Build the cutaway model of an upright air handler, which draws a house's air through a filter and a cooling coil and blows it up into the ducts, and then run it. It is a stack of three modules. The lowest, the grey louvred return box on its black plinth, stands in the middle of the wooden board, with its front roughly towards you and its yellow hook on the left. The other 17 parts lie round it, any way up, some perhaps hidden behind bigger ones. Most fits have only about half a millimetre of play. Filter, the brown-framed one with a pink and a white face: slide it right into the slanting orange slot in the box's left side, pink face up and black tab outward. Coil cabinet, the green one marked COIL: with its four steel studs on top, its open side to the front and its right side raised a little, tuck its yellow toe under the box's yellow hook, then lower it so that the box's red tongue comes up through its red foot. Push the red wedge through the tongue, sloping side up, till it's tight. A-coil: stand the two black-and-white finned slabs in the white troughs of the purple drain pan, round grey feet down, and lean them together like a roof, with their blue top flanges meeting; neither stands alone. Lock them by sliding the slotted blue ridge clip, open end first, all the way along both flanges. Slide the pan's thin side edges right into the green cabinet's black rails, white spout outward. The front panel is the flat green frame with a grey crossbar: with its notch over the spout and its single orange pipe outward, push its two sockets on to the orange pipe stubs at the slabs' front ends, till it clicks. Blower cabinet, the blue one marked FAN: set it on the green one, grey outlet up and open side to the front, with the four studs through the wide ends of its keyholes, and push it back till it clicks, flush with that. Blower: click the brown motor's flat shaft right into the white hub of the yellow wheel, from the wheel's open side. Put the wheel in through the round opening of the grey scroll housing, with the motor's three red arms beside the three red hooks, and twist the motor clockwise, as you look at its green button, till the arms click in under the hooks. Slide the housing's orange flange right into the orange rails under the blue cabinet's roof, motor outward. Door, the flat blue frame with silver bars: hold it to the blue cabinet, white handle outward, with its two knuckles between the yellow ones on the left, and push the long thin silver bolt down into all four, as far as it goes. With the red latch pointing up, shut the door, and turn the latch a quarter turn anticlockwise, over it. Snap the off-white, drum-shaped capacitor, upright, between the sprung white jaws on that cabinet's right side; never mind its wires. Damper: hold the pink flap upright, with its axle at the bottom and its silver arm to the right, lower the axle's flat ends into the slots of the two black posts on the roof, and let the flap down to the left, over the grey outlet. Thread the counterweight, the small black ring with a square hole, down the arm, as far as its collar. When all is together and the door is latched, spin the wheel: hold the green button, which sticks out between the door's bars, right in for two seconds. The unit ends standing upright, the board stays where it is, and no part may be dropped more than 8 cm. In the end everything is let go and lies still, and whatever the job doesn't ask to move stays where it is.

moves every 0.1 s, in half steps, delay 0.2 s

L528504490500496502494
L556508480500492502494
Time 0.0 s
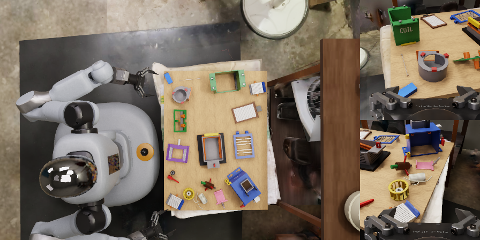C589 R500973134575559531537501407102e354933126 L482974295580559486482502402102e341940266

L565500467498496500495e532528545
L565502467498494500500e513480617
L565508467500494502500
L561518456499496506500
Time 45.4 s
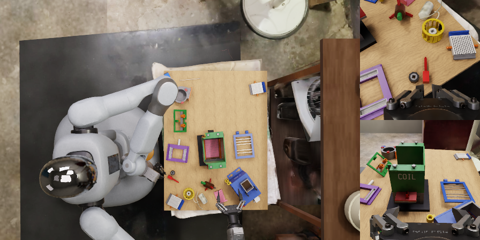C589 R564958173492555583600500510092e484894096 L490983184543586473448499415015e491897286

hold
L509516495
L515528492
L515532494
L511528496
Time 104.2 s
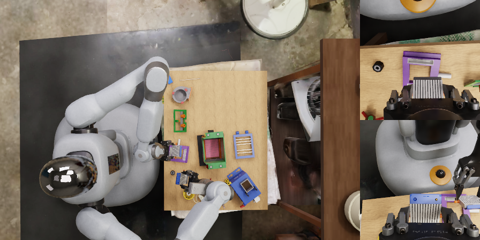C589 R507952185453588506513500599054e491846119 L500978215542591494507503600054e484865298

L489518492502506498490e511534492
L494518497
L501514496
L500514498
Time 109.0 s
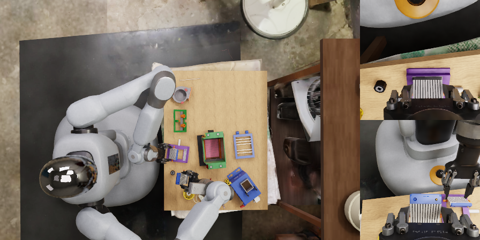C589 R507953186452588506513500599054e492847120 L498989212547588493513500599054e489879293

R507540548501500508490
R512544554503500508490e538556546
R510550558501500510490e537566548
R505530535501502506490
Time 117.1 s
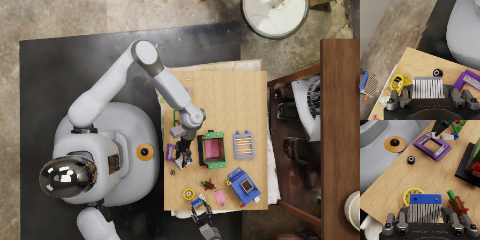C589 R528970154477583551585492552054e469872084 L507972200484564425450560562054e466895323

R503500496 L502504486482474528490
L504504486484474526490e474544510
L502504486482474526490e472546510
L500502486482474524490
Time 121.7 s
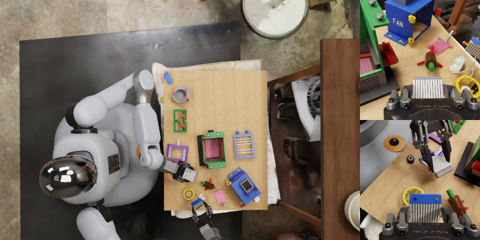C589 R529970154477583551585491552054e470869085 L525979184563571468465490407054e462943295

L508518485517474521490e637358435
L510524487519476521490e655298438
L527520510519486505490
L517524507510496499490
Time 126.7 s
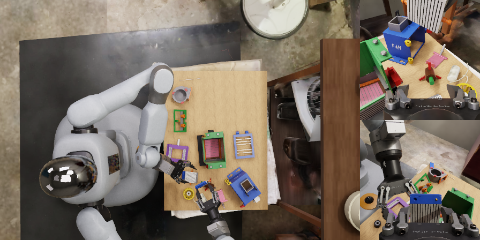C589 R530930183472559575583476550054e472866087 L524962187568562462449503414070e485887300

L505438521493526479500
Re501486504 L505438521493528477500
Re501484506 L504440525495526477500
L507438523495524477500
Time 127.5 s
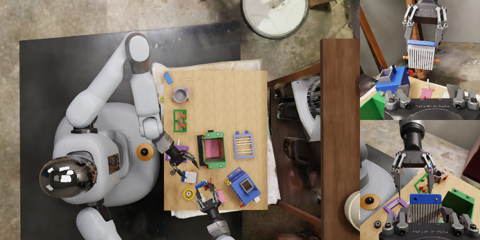C589 R530930183471559575583476550054e473864088 L523939192561538431422517440070e461878327

L519460511496514483500
L517478511497508490500
L518490501
Re501488504 L517496492
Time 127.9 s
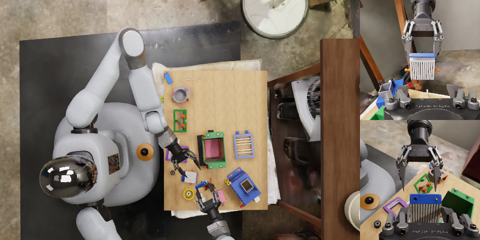C589 R530929183472559575583476550054e473864088 L523933193556532424417523449070e456877331

Re501486504 L516496488
L516494490
L515494492
L513494492
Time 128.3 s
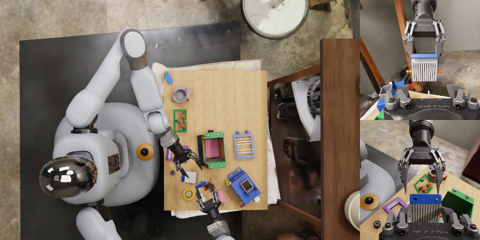C589 R530929183472559575583476550054e473862089 L525934192556531423417523449070e458877330

L515494492499500496500e507512497
L513494492e507512497
L511494496
L506492499
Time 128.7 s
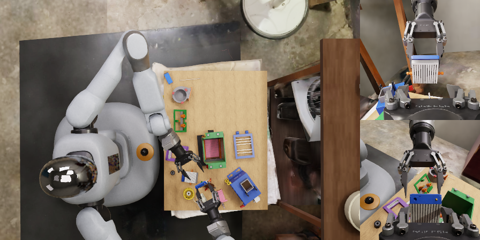C589 R530929183472559575583476550054e473862089 L527934190556531423417524449070e460878329

L508492501
L508494501
L508494501
L506492501
L506492501
L506492501
L506492501
L506492501
L506494501
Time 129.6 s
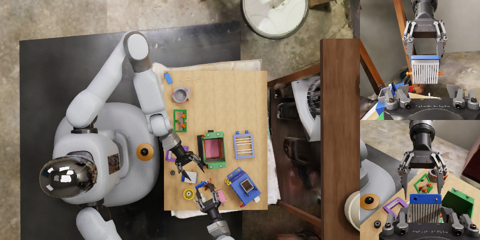C589 R530929183472559575583476550054e473862089 L527934189556530423417524449070e460879328

L504496503
hold
hold
hold
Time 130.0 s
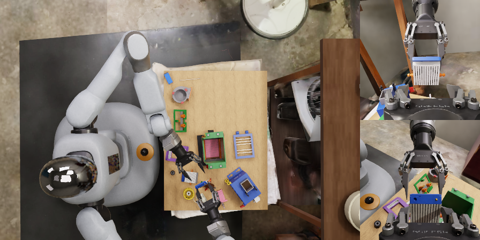C589 R530929183472559575583476550054e473862089 L528933189556530423417524449070e461879328

L512502488
L520506477502502500500
L520508473
L517506480
L513506484
L510506487
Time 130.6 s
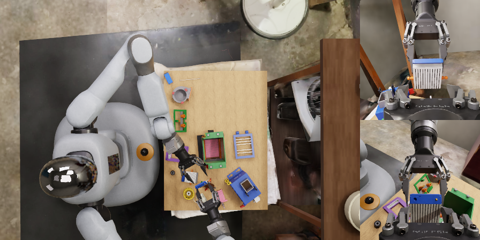C589 R530929183472559575583476550054e473862089 L531934185556531423417525450070e465879325

L508506489
L508506489
L508504489
L508502489
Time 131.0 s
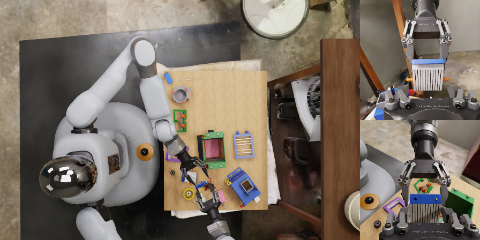C589 R530929183472559575583476550054e473862089 L533935183556531423417525450070e467879322

L508502489
L505502493e505512497
L503502496500498502460e500512500
L500502500500500502460
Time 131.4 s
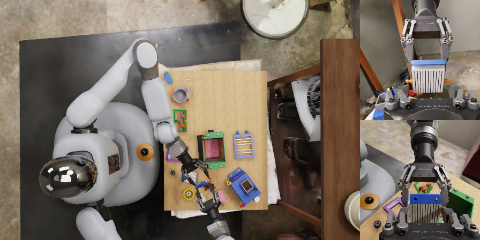C589 R530929183472559575583476550054e473862089 L534936181556531423417525450070e469880321

L500500500500500500460
L500500500500500500460
L500500498500500500460
L500500498500500500460
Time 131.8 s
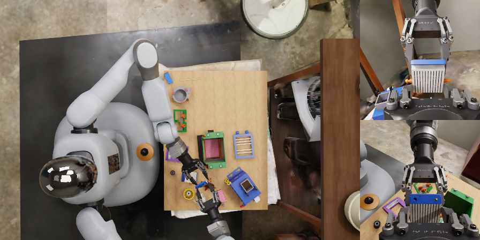C589 R531929183472559576583476550054e473862089 L534936181556531423417524450054e469881321

L500500500
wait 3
R498502500498498500514
R498502500498498500513
R500500500500500500511
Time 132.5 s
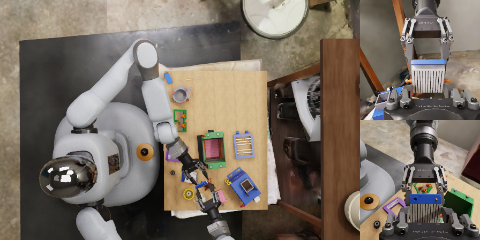C589 R530929183472559575583476550054e473862089 L534936181556531423417524450054e469881321

hold
hold
hold
hold
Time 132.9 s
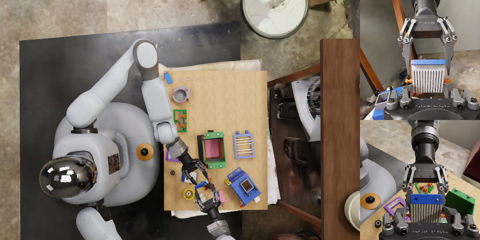C589 R530930183471560575583476551065e473862089 L534936181556531423417525450054e469881321

R509484481
R515470464
R516476472
R509490491
L484518512503488510490
L468538526505476521490
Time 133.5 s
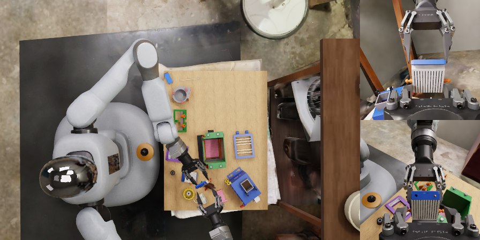C589 R532926178472560575583476550065e472862088 L534936181556531423417525450054e469881321

L448544525507476523490
L450544527507476523490
L452544525505474523490e505534495
L452544523507474523490e510540489
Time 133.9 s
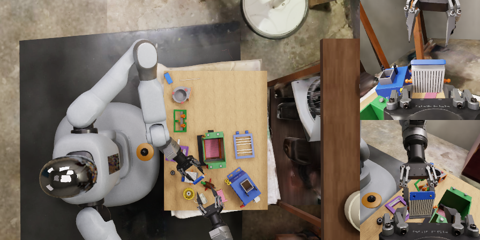C589 R532926178472559575583476550065e472862088 L530944187563543435424516437054e470883321

L448544521506476525490
L452540521504476525490
L454542524505476523490
Re499488504 L456542524505474523490
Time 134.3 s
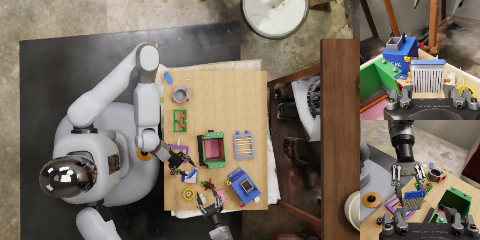C589 R532926178472559575583476550065e472861088 L521954194566557452437507422054e472890318

Re499488504 L454542524505474523490
L456540524505474523490e518536472
L456544524507474523490e518532470
L458544524507474523490
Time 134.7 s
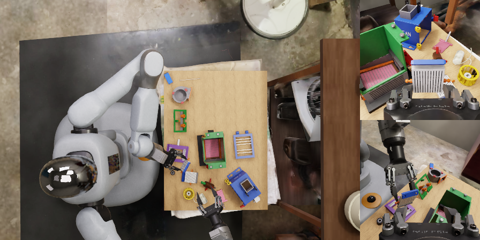C589 R532926178472559575583476550065e472860089 L513963201563570468454502411054e476895313

L460544524505474523490
L462542527505474523490
L476526515504486515490e522472477
L484522510503488510490e524458477
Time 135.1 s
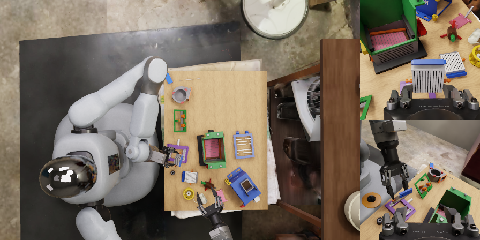C589 R532926178472559575583476550065e472860089 L504973207555582484472500404054e480900307

L487526518505486509490
L481532517504486511490
L482528514504490511490e515476482
L491516509503494507490e517454482
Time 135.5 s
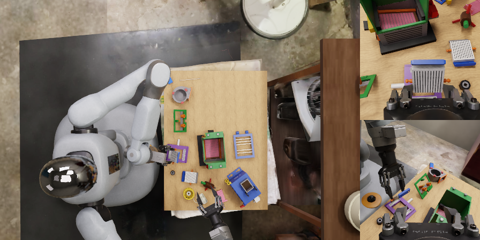C589 R532926178472559575583476550065e472860089 L500978210549587491483500401054e483897303

L503510507
L501514504
Re499490504 L498518502e511466483
Re499488504 L498516500e515454478
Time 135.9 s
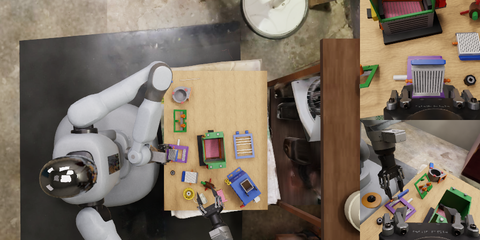C589 R532926178472559575583476550065e472860089 L498982212546589494487500401054e485892300

L503510505
L501512504
L500514502e508474485
L498512502e511466481
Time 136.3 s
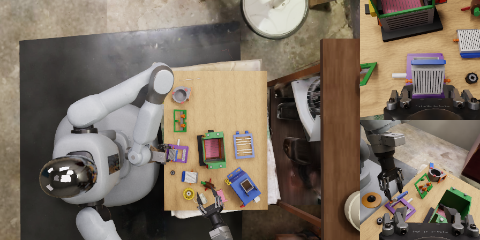C589 R532926178472559575583476550065e472859089 L498984212546589494487500401054e487888297

L501504504
hold
hold
hold
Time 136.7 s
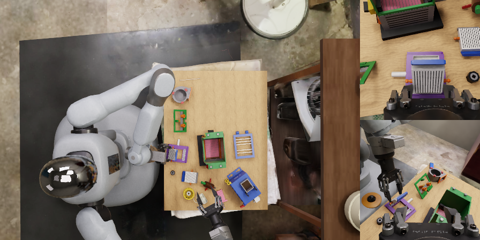C589 R532926178472559575583476550065e472859089 L498986212545589494487500401054e488884295

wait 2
L502506500
L502510500
L500510502
L498510502e506484487
L498512500e507480483
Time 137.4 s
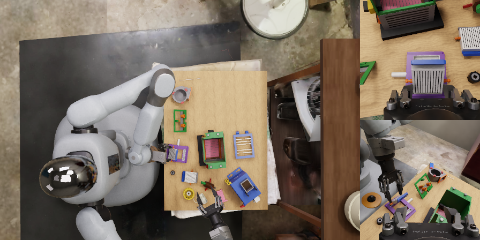C589 R532926178472559575583476550065e472859089 L498987212546589494487501401054e488884295

L502510502
L502506502
hold
hold
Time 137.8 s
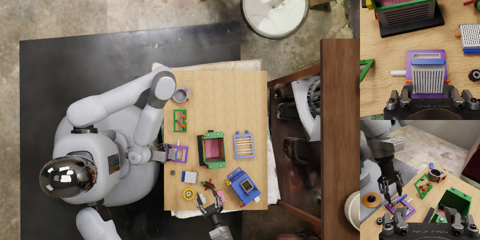C589 R532926178472559575583476550065e472859089 L498989212545589494487501401054e489882293

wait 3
R492522501490494486505
R486544502479488475505
R475546506478484472500
R475546506477484474500
R473548506477484474500
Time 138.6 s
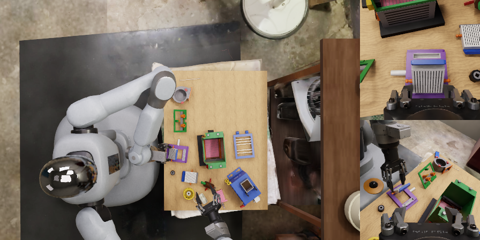C589 R531932178476570567577472557069e471857089 L498989212546589494487501401054e489882293

R475550506476486472500e486504488
R473548506476486472500e488508488
R472544512480484473500
R472546510477484474500
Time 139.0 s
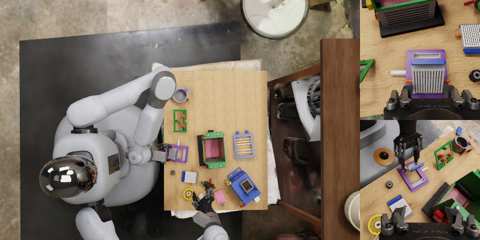C589 R528943178486585551565469570070e469855088 L498989212546589494487501401054e489882293

R473548508477484474500
R473550508477484474500
R471552508475484474500e511504506
R471552508475484474500e517506511
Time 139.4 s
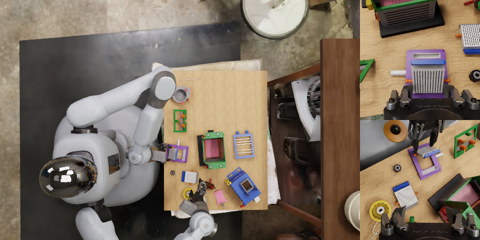C589 R524953179500594535551470581070e468854088 L498989212546589494487501401054e489882293

R468552513477484474500
R470552512477484474500
R467556507475482474500
R467556505475482476500
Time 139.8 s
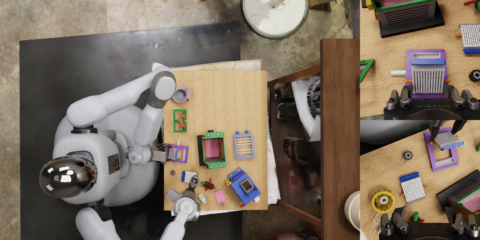C589 R522963180518597519537476590070e472854092 L498989212546589494487501401054e489882293

R463558507475484476500e560508557
R469554506477486478500e563516564
R465548507482486485500
R475538504486490486500
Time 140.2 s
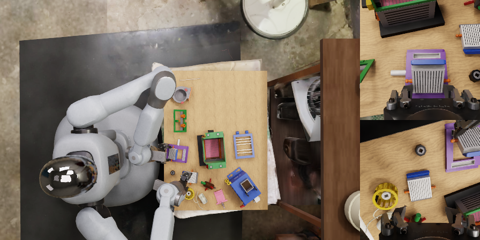C589 R519973181537593505523486596070e482853102 L498989212546589494487501401054e489882293

R480526499491494495500
R482522499490494497500
R492518499491496491500e525528524
R488520502493494493500e524536518
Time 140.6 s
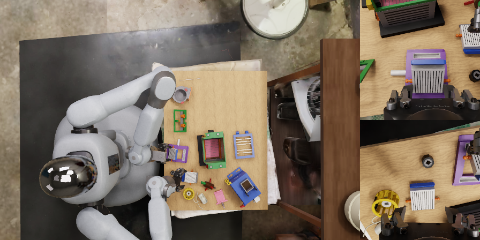C589 R515979182545589499516493598070e491855112 L498989212546589494487501401054e489882293

R485518504494496497500
R491514505495496495500
R491512505495496493500e516532513
R490516499495498495500e516542504
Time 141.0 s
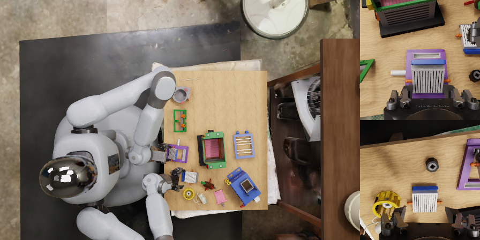C589 R514982182550586496513498599070e495859117 L498989212546589494487501401054e489882293

R487514504498498498500
R493506503
R496504501e503514496
R496502499e501514494
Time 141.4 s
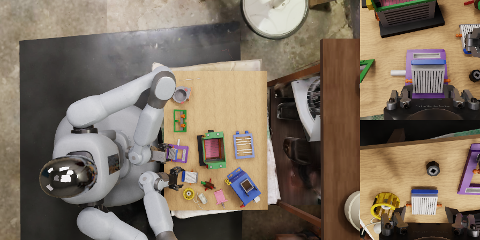C589 R513984182553584494511500599070e498864119 L498989212546589494487501401054e489882293

hold
hold
hold
hold
